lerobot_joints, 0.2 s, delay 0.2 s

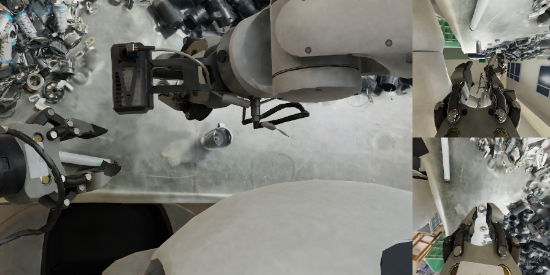R joints 42 -86 -45 -118 20 1 25, 259 36 65, 0 31 -95, 100 2 0, 19. L joints 6 9 32 -142 -126 23 -2, 179 126 106, 14 -83 -54, 98 17 0, 29. Camera 133 214 715, 9 -33 -94, -4 -94 33
{"right_j1.pos": 41.8, "right_j2.pos": -86.2, "right_j3.pos": -45.5, "right_j4.pos": -117.9, "right_j5.pos": 19.9, "right_j6.pos": 1.1, "right_j7.pos": 24.8, "right_grip.pos": 16, "left_j1.pos": 6.2, "left_j2.pos": 8.6, "left_j3.pos": 32.5, "left_j4.pos": -141.7, "left_j5.pos": -125.7, "left_j6.pos": 23.1, "left_j7.pos": -1.9, "left_grip.pos": 24}

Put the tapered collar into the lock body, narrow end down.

{"right_j1.pos": 47.7, "right_j2.pos": -79.1, "right_j3.pos": -47.3, "right_j4.pos": -126.8, "right_j5.pos": 10.3, "right_j6.pos": -7.0, "right_j7.pos": 24.2, "right_grip.pos": 7, "left_j1.pos": 6.2, "left_j2.pos": 8.6, "left_j3.pos": 32.5, "left_j4.pos": -141.7, "left_j5.pos": -125.7, "left_j6.pos": 23.1, "left_j7.pos": -1.9, "left_grip.pos": 25}
